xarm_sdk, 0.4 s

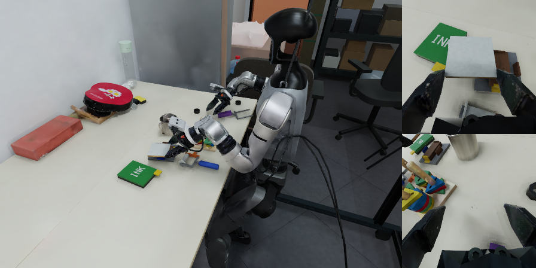R 289 -175 54, 50 65 -57, 62 -73 -30, 83. L 335 167 71, 78 23 -58, 29 -96 0, 70. Camera -16 792 627, 28 -77 -57, -94 -35 0
right.set_servo_cartesian([289.4, -175.5, 53.6, -152.6, -50.0, 18.8])
right.set_gripper_position(850)
left.set_servo_cartesian([335.2, 166.6, 71.2, -179.9, -54.3, 16.6])
left.set_gripper_position(716)

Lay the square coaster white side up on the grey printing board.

left.set_servo_cartesian([351.7, 119.5, 66.4, -180.6, -54.8, 13.8])
left.set_gripper_position(497)
